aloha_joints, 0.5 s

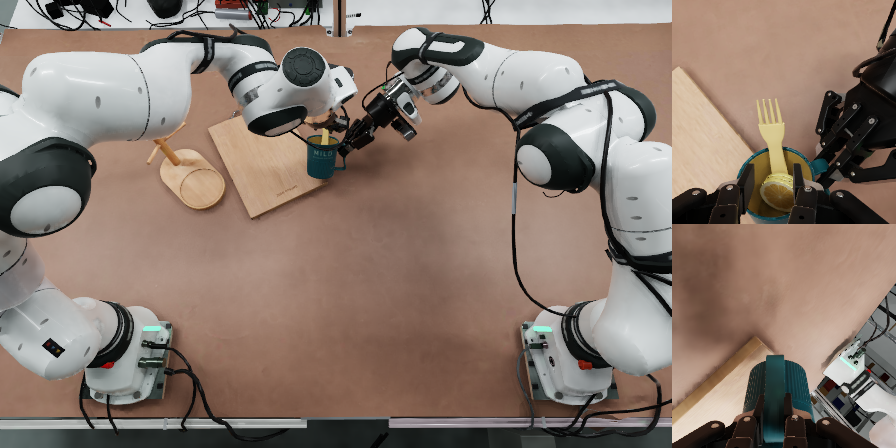R joints 29 54 0 -80 65 103 92, 472 3 101, -55 70 -46, -76 -18 63, 18. L joints -36 22 -11 -111 27 145 -51, 491 53 182, 31 -6 -95, -26 -96 -2, 36. Camera -93 14 1041, 35 1 -94, 0 -100 -1
[-0.630, 0.387, -0.193, -1.938, 0.477, 2.522, -0.898, 0.41, 0.504, 0.935, 0.006, -1.393, 1.132, 1.794, 1.606, 0.21]

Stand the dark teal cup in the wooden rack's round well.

[-0.508, 0.350, -0.322, -1.946, 0.291, 2.392, -0.463, 0.40, 0.594, 0.928, -0.013, -1.291, 0.984, 1.887, 1.404, 0.00]
